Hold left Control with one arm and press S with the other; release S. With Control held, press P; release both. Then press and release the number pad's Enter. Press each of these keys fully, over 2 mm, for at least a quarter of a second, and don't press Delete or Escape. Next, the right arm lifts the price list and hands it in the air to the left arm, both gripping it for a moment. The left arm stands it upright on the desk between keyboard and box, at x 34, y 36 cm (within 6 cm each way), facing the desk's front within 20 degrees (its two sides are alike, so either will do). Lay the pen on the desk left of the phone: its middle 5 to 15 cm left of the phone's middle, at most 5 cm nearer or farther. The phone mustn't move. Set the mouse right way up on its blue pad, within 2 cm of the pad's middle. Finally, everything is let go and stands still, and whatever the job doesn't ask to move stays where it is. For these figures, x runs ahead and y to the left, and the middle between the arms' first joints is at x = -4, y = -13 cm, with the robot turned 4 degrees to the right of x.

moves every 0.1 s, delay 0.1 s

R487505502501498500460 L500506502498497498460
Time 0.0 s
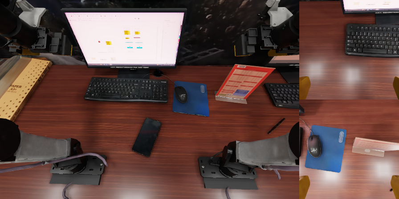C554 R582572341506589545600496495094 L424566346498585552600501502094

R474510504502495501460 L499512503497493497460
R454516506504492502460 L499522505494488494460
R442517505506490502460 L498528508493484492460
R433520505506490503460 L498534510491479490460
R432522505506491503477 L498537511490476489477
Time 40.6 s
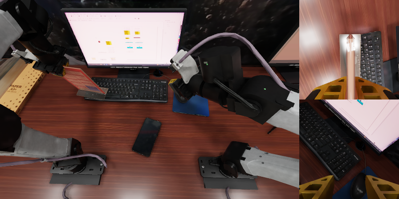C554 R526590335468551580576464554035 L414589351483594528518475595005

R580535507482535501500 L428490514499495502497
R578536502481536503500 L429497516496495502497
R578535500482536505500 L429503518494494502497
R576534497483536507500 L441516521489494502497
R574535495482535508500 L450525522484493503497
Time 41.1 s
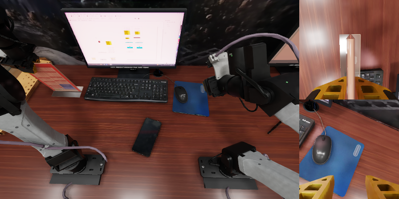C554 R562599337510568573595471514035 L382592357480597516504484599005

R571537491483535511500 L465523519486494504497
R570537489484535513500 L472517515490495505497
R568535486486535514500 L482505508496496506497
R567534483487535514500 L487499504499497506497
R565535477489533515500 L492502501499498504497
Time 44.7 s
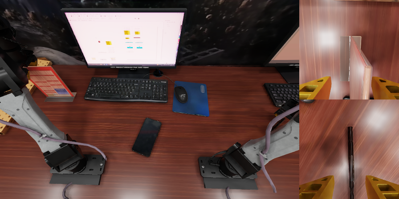C554 R642638317523597507551495414035 L367600362477597505494493600045

R494523496498497503500 L509446485520504501500
R493519496498498502500 L511473493512505499500
R493518496498498502500 L510489499506505498500
R491519496498498503500 L509494502504505498500
R491518496498498503500 L508492502504504499500
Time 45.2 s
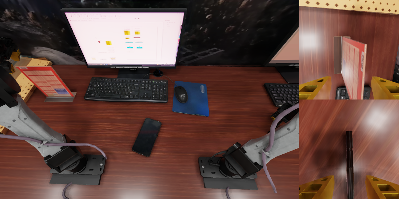C554 R643645317522597507551495414035 L368585357475594522494475597045

R491514496498498502500 L507492502503504499500
R491510496499498502500 L506492502503503500500
R492508496499498502500 L505492501503503500500
R492507496499498502500 L504492500503502500500
R492507496498498502500 L503493500
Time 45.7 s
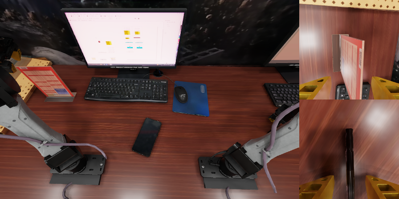C554 R643647317522597507551495414035 L369584357476594525496474596045

R492507496498498502500 L502496500
R494505497
R496503498
R496503499
R497503498499499501464
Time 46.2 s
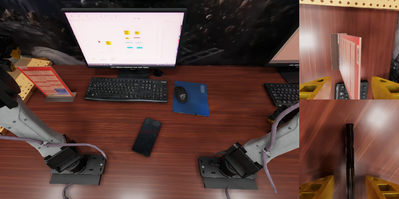C554 R642648316521598507552495415035 L369583357477594526497472596045

R497503498499499501464
R497503498499499501489
R497503499499500501493
R497503499499500501493
R497502499499500501493
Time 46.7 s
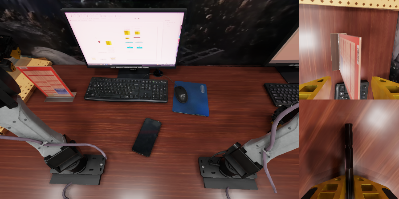C554 R642648316521598507553495415008 L369583357477594526497472596045

R497487498
R497471498
R495454503
R499440512503500495492
R491442526506498490492
R477451537506495489492
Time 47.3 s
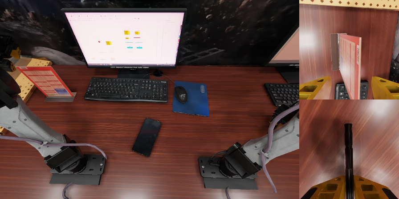C554 R634641314512599502555495416008 L369583357477594526497472596045

R456466540505494492492
R443477538503496495492
R436482535502498496492
R436482534503499496492
R435482527503500495492
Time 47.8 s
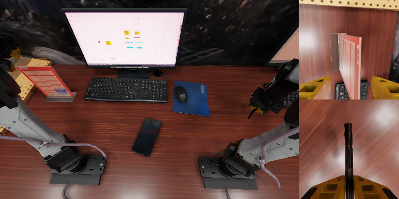C554 R610633330515599507568495427008 L369583357477594526497472596045

R434483521504500495492
R432485512504500496492
R431486507505500496492
R430487504505500496492
R430487503506500497492
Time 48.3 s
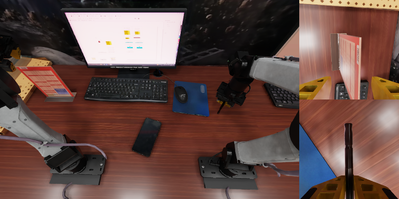C554 R577631335515599508578493438008 L369583357477594526497472596045

R430488501507501497492
R430489499507501498492
R429490498507501498492
R427489500507501499492
R425488500508501500492
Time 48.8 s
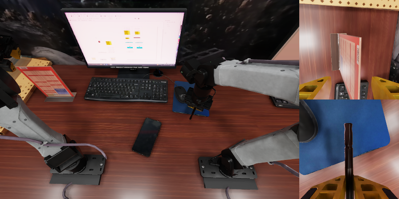C554 R545633329516598509586491450008 L369583357477594526497472596045

R424489498508501501492
R423490493508501502492
R423491489508501502492
R423491484508501503492
R423491481508501503492
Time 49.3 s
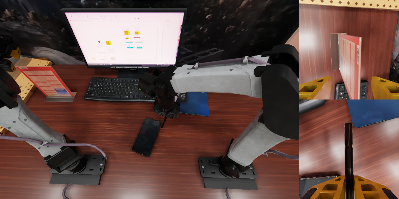C554 R514635321516598511591490459008 L369583357477594526497472596045

R423492479507501503492
R422492479507501504492
R422493478507500504492
R423493477506500505492
R433495481506500505492
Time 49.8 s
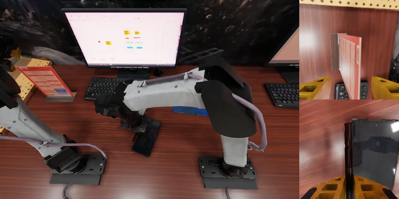C554 R484637308516598513593489465008 L369583357477594526497472596045

R443497485506500505492
R462508493505501504492
R475518499505502504492
R486516503505502503492
R491511504504502503492
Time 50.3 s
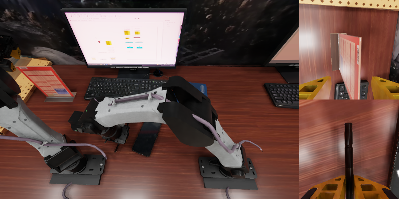C554 R468644301515598515594491467008 L369583357477594526497472596045

R495507503504501502492
R496507503504501501492
R497504503504501501492
R497501503504501501492
R496498502504501501492
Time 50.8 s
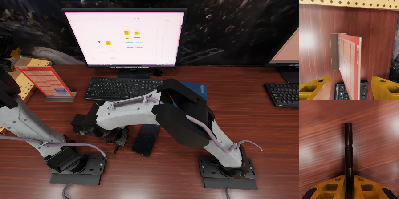C554 R467648301514598515594492467008 L369583357477594526497472596045

R496498502503501501492
R496498502503501501492
R496498502504501501492
R496498502503501501492
R497498502
R497498502
R497498502
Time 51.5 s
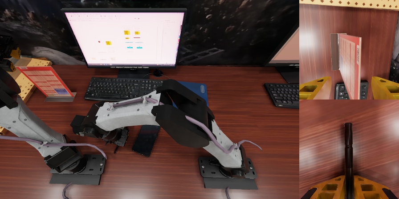C554 R467648302514598517594493466008 L369583357477594526497472596045

R497498501
R497498501
R497498501
R497499500
R498499500
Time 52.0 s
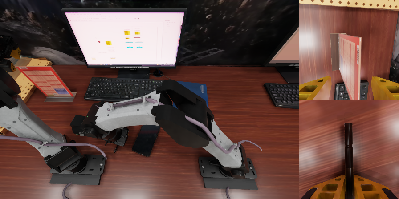C554 R466648302514597518594493465008 L369583357477594526497472596045

hold
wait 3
R499497500500500500540
R499496500500500500540
R500482500500500500528
R502469499500500500505
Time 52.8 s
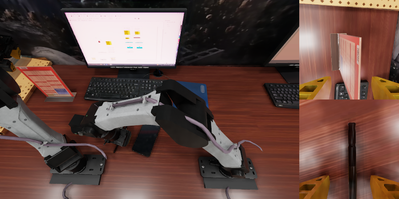C554 R465647302513598518594494465048 L369583357477594526497472596045

R503451500
R502436501
R509437510501497504500
R518444518501495507500
R540461531501491505500
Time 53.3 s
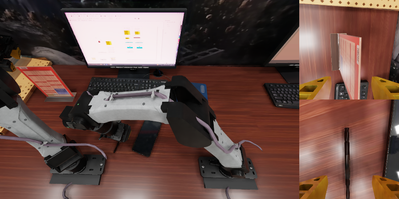C554 R467633302515597518594492466051 L369583357477594526497472596045

R561478543500488501500
R572490549500485499500
R575494548500482497500
R575494544500480497500
R573494543499479498500
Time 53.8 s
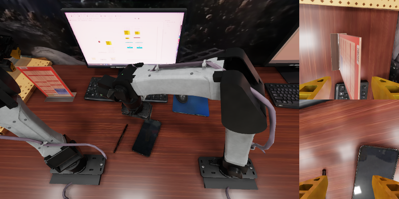C554 R489628321510597520597496475051 L369583357477594526497472596045

R572496541498478498500
R571497539498477499500
R570499536497476499500
R568499535497475500500
R560500531497475500500
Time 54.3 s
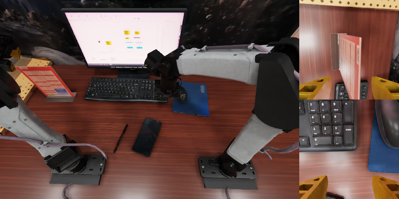C554 R519628344508597522599494491051 L369583357477594526497472596045

R554500527498476501500
R538499517498479502500
R527500509498482502500
R511499501498486503500
R501499497498490503500
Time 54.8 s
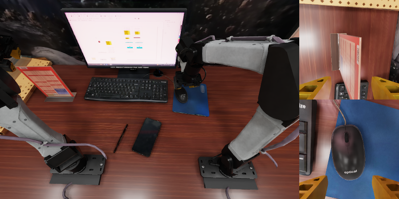C554 R540628356507597522599491509051 L369583357477594526497472596045

R498499496498494503500
R499499496499496503500
R499499496499497503500
R499499496499498503500
R499499496499499503500
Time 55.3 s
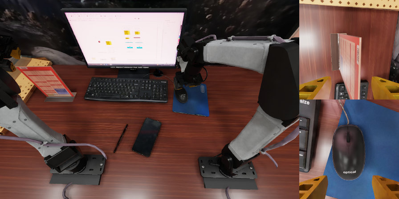C554 R540628356505597522599492515051 L369583357477594526497472596045

R500499497
R501499497
R501499497
R501499497
R501498498
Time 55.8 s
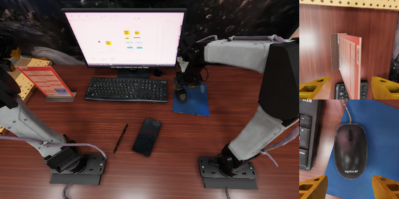C554 R540628355502598520599494516051 L369583357477594526497472596045

R500497500
hold
hold
hold
R500510506500499500531
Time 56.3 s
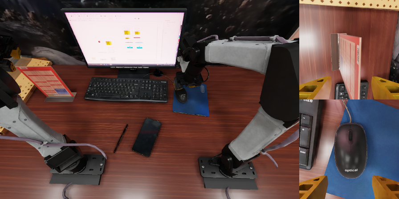C554 R540628355502598521599494516051 L369583357477594526497472596045

R499521512500499500531
R500530512499498500513
R501540507496498498500
R501543501495498498500
R501540499495499498500
